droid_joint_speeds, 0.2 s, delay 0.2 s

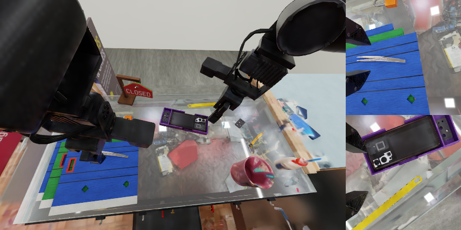R joints 67 -133 -65 -108 -107 67 -9, 407 -189 231, 7 8 -99, 80 -60 1, 67. L joints 43 148 50 -141 89 66 -12, 280 203 262, 4 21 -98, -99 15 0, 45. Camera 164 26 656, 50 -10 -86, -8 -99 7

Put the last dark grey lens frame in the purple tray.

[-0.06, 0.50, 0.06, -0.12, 0.25, 0.02, 0.16, 0.35, 0.00, 0.00, 0.00, 0.00, 0.00, 0.00, 0.00, 0.57]
